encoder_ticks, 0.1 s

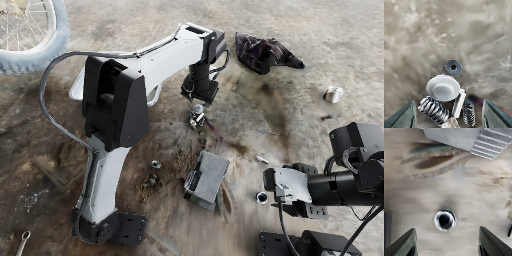R joints -2 56 39 -74 -30 -94, 123 -172 110, 0 50 -87, 100 3 2, 54. L joints -28 135 119 -72 0 -10, 412 37 56, 2 -1 -100, -31 -95 0, 60. Camera 52 -2 562, 44 10 -89, 11 -99 -5
2030,2689,2489,1211,1706,980,54,1730,3589,3398,1229,2044,1938,60

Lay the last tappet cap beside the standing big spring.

2030,2689,2489,1211,1706,980,54,1735,3598,3388,1235,2041,1938,59
